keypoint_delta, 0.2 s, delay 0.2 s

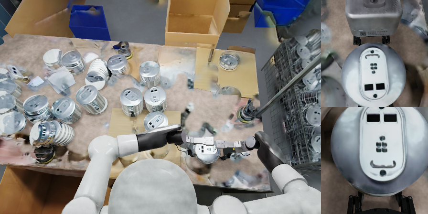R 341 1202 253, -46 89 2, 4 -1 100, 60. L 180 1156 260, 47 88 -3, -7 0 -100, 53. Camera 1214, -1 91 41, 100 1 0

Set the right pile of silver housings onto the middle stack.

R509497499499500505499501496 L495505499500500503500501494
